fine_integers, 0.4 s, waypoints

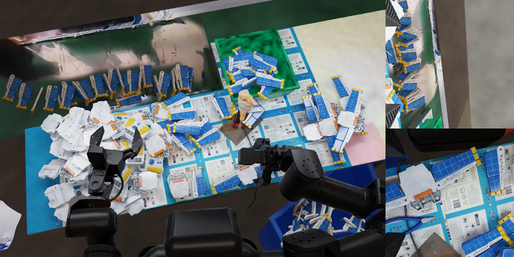R 354 -222 100, 15 19 -97, 99 -10 13, 108. L 479 232 239, 95 -14 -29, -14 -99 1, 108. Camera 9 8 1262, 40 -1 -92, -6 -100 -1
35389,-22206,9969,-22701,-20789,-3773,10780,47879,23169,23920,24512,-1687,18116,10780

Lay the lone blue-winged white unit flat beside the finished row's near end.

34665,-17636,7200,-18872,-25772,452,10780,47879,23170,23920,24512,-1687,18116,10780
